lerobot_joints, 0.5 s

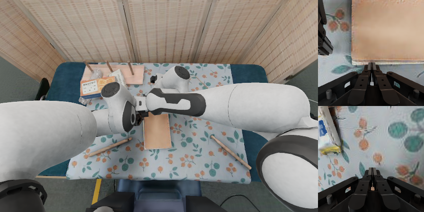R joints -12 45 39 -110 0 156 -35, 581 86 46, 0 46 -89, 10 -88 -46, 1. L joints -3 19 -10 -138 -20 159 45, 492 121 38, 2 -19 -98, -99 -11 0, 1. Camera 254 3 766, 40 3 -92, 5 -100 -1
{"right_j1.pos": -12.0, "right_j2.pos": 44.9, "right_j3.pos": 39.0, "right_j4.pos": -110.0, "right_j5.pos": 0.1, "right_j6.pos": 155.7, "right_j7.pos": -35.2, "right_grip.pos": 2, "left_j1.pos": -2.6, "left_j2.pos": 19.3, "left_j3.pos": -10.2, "left_j4.pos": -137.6, "left_j5.pos": -20.4, "left_j6.pos": 158.8, "left_j7.pos": 45.3, "left_grip.pos": 2}

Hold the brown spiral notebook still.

{"right_j1.pos": -11.9, "right_j2.pos": 44.9, "right_j3.pos": 38.7, "right_j4.pos": -110.6, "right_j5.pos": -0.1, "right_j6.pos": 156.1, "right_j7.pos": -35.2, "right_grip.pos": 0, "left_j1.pos": -2.5, "left_j2.pos": 19.6, "left_j3.pos": -10.3, "left_j4.pos": -137.7, "left_j5.pos": -20.4, "left_j6.pos": 159.1, "left_j7.pos": 45.4, "left_grip.pos": 0}
